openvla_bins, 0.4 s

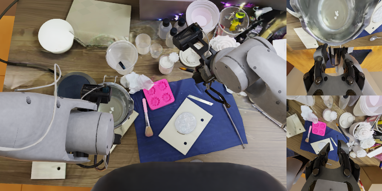R 155 -67 876, -20 -2 98, 80 -58 15, 23. L -100 110 824, 2 18 98, 100 8 -4, 41. Camera 992, 0 -25 -97

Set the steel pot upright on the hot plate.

128 128 128 128 128 128 50 98 115 130 128 140 179 0
